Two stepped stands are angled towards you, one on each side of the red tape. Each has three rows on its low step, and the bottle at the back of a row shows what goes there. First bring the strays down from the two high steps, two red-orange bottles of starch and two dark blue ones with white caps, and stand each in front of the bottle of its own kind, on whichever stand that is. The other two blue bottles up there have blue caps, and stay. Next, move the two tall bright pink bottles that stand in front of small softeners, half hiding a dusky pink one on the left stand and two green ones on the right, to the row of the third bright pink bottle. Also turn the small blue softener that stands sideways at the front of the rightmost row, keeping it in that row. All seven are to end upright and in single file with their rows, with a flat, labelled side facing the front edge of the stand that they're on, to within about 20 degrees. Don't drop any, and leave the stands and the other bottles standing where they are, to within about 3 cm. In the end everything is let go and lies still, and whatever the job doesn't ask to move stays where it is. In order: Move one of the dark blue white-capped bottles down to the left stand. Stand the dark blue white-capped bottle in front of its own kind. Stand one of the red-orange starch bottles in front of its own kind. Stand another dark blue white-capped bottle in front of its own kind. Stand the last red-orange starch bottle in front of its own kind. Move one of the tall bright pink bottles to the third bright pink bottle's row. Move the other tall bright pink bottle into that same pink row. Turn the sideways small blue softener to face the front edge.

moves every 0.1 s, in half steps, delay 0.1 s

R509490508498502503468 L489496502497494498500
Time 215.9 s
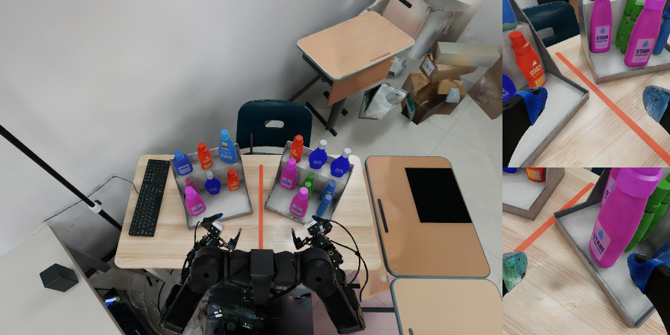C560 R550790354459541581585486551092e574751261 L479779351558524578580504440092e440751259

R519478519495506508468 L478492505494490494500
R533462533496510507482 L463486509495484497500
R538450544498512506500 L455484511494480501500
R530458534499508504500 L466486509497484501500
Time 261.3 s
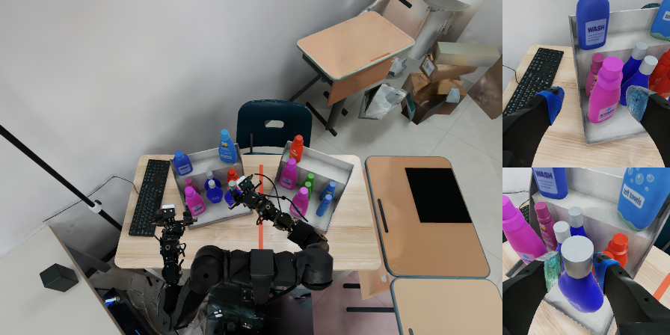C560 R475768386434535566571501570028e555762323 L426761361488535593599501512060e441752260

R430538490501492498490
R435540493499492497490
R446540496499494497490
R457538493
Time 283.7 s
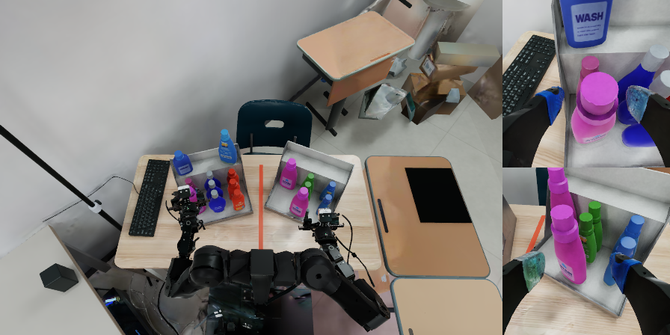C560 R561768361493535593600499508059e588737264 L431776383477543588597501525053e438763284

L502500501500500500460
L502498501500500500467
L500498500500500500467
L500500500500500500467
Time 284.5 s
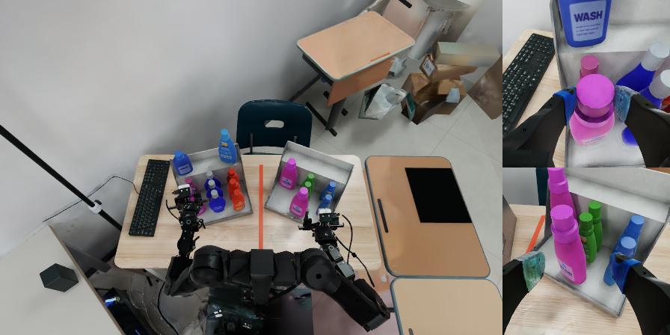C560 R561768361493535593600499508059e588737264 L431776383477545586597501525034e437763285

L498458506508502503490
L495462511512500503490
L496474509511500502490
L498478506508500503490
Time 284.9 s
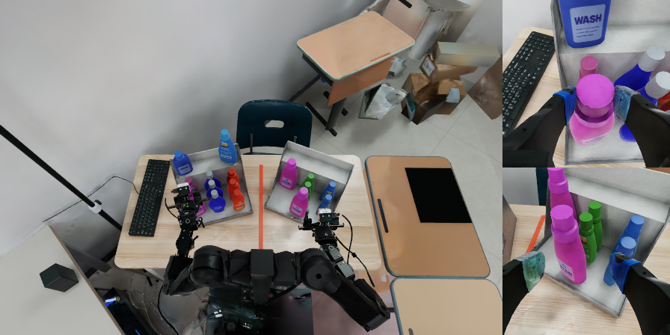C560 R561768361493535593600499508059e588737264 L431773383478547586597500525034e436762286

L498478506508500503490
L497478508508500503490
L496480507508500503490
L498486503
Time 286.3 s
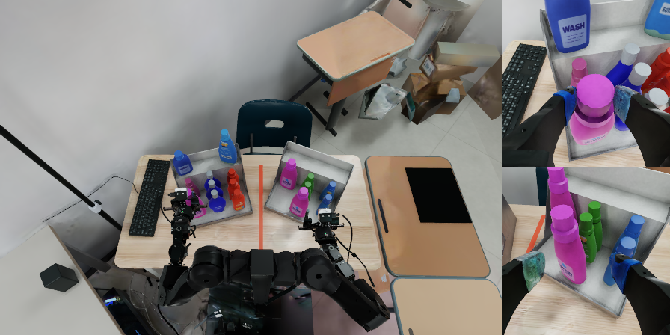C560 R561768361493535593600499508059e588737264 L434767376494543590600500506034e434758276

L543494452498534499490
L557500461498534499490
L570506476499532497490
L573508488499526497490
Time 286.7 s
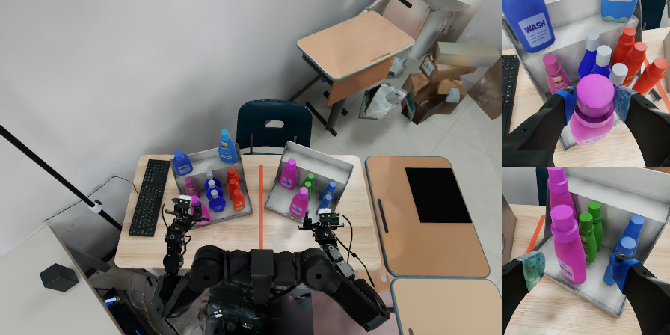C560 R561768361493535593600499508059e588737264 L444765367517543589598502480034e435753268

L572508492498524496490
L576508497498522496490
L577506502499520497490
L582504506499520497490e485504531
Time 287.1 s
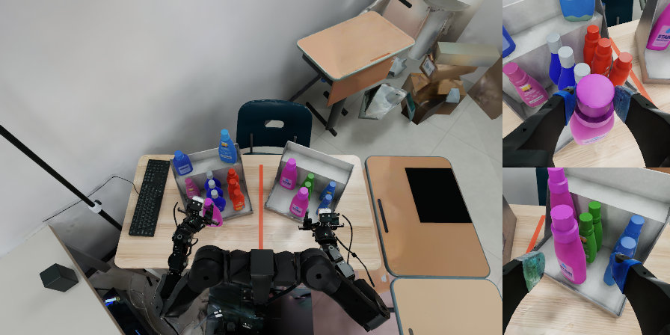C560 R561768361493535593600499508059e588737264 L458766366531544585594502465034e434753269

L553502503498512496490e487500520
L552500505499510497490
L563502510499510497490
L577502510499516494490
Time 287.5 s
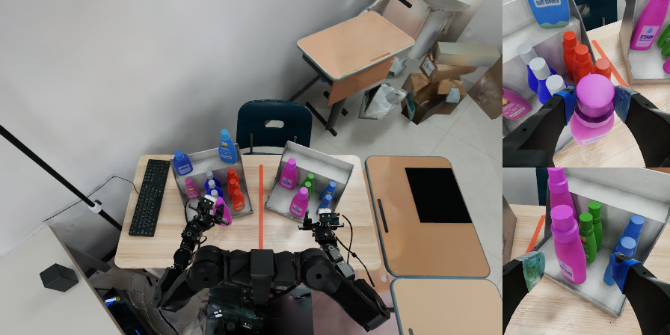C560 R561768361493535593600499508059e588737264 L469767368537544582591503458034e432755275

L579498511499516494490
L576498516499512497490
L573496516501510496490
L573496519501510496490
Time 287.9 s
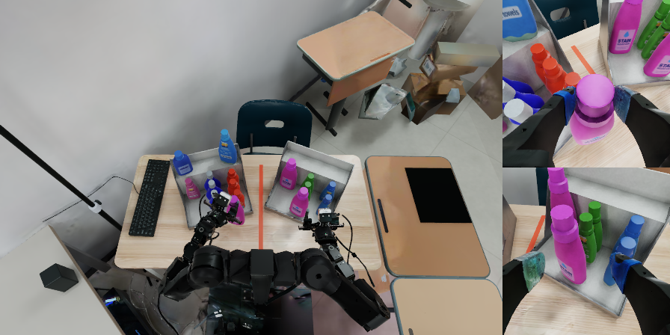C560 R561768361493535593600499508059e588737264 L483767370545544578586502449034e434760284

L575498525499508497490
L577496524498510496490
L578492527498510496490
L575494532499508497490
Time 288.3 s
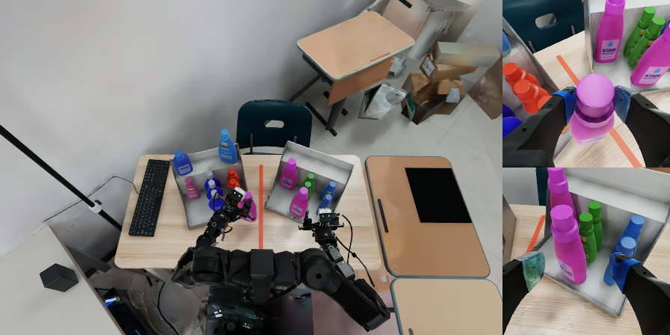C560 R561768361493535593600499508059e588737264 L497767374549544575583502444034e441766295

L575492535499508497490
L549496520498506496490
L547496523499506497490
L555498533
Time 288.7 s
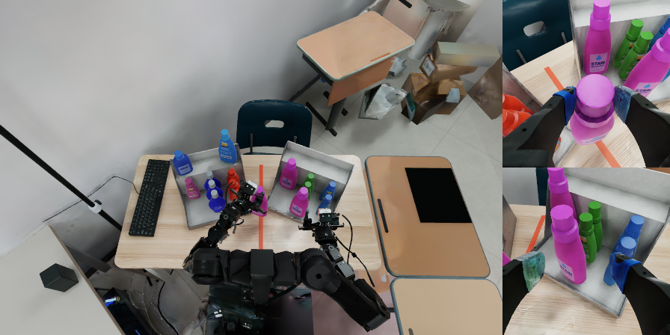C560 R561768361493535593600499508059e588737264 L507766380552544573581501442034e449769306

L569492540499506497490
L549494524499506497490
L544496528498506499490
L553498539
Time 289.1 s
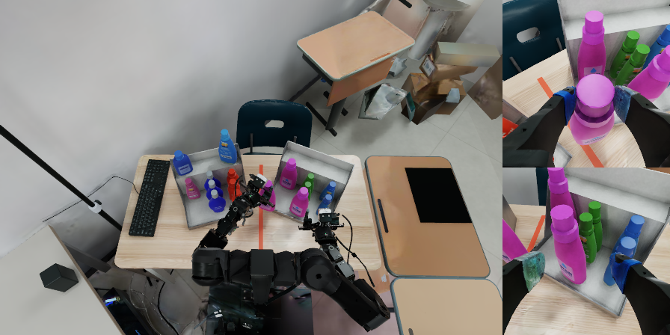C560 R561768361493535593600499508059e588737264 L516766387554544572580501440034e457768314

L568494546501508498490
L546494528501506498490
L541500529498504499490
L550506540498506499490e524474544
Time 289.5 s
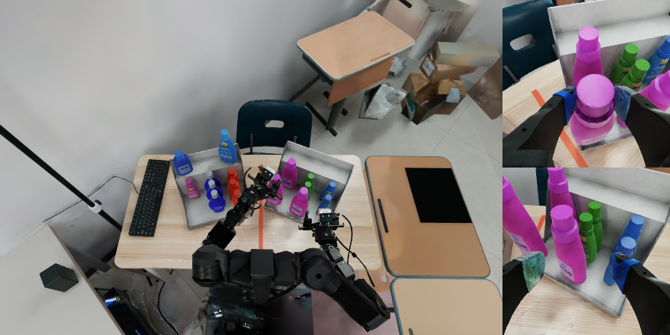C560 R561768361493535593600499508059e588737264 L525766395556544571578501438034e463766321

L560502544501506498490e527466551
L548510536500506500490
L539522528
L532524521
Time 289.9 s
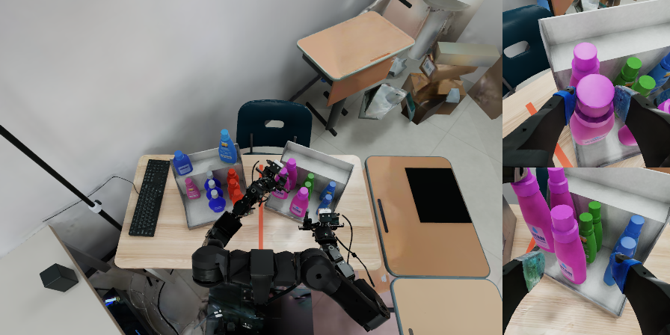C560 R561768361493535593600499508059e588737264 L533768403557543570577501436034e467762328

L526514512e506482520
L518512505e496484517
L512514503
L506518502
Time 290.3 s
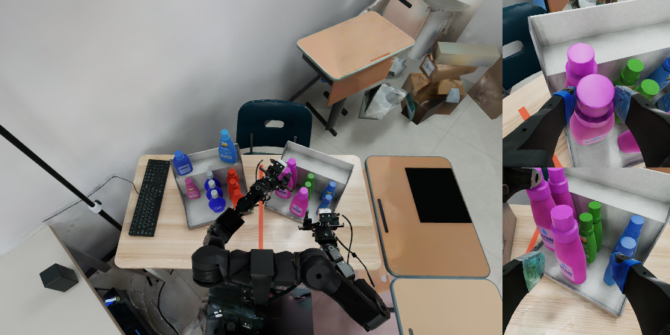C560 R561768361493535593600499508059e588737264 L536772406558543569576500435034e469759331

L507516500
L511510498
L512514496e495492508
L513516494e492490509
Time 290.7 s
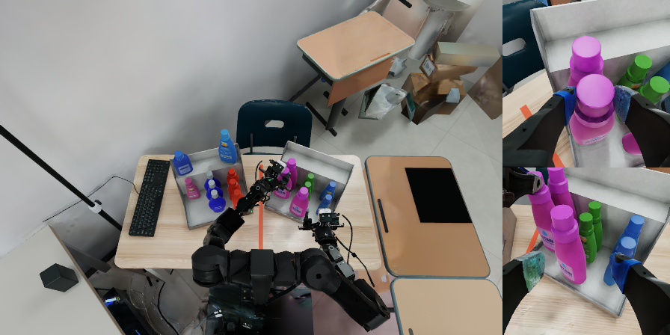C560 R561768361493535593600499508059e588737264 L536775407558543569577500436034e469759331

L508512495
L504510498499502502527
L504510498497502501527
L502512497496500502522
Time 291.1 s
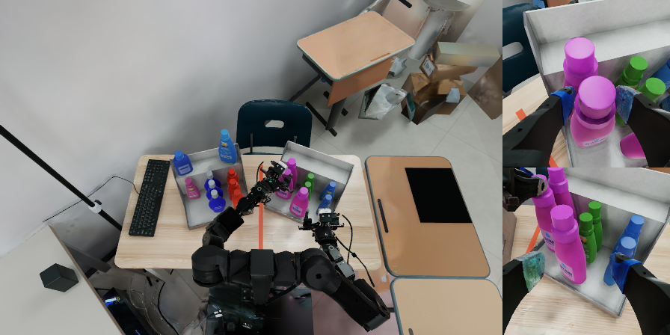C560 R561768361493535593600499508059e588737264 L537775406560541569576501435047e468758332

L500518493493500503500
L501520491492500505500
L500520493492500505500
L501514496
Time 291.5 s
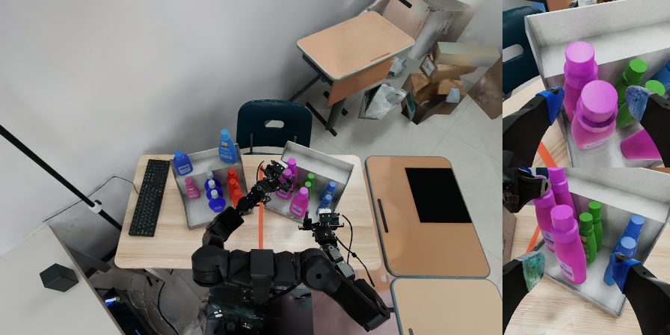C560 R561768361493535593600499508059e588737264 L537774406559541569576501435060e468758332

L501510496
L501508496
L501504498
hold
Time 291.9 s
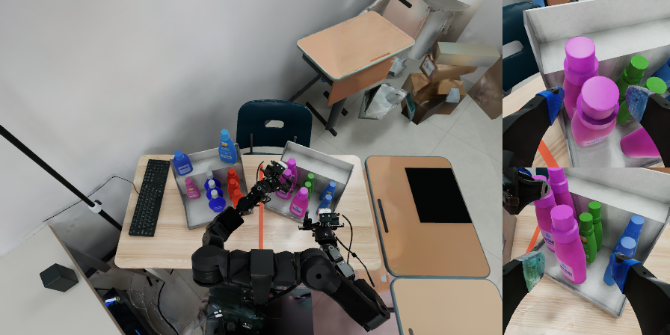C560 R561768361493535593600499508059e588737264 L537776406559542569576500435060e467758332

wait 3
R513500502503504499500 L492488490
R528500501503506499500 L483478482
R550498499503510499500 L475468476503504499500
R563496498503512499500 L468470472501508498500
R573490495500516500500 L480476465501510498500
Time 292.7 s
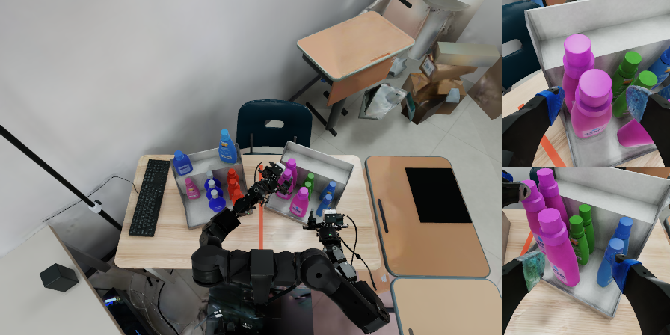C560 R567767361497533594600500503059e587736262 L534772402560543567574500433060e464759331

R575484491498518499500 L496484459503512499500
R553486492498514499500 L504492464501510498500
R543490492498512499500 L514496457500512500500
R542490491497512501500e479512484 L523500443500514500500e488504490
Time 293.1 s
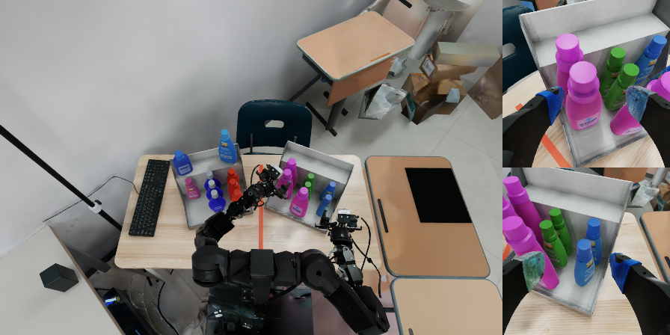C560 R580764360507532594600499493059e584735258 L533769395565542563570500428060e459760329

R540490493497510501500e478516486 L527500441500516500500
R531490496500508500500 L523502450500514500500
R523492498500506500500 L519502460500510500500
R517496496500506500500 L516504465500508500500
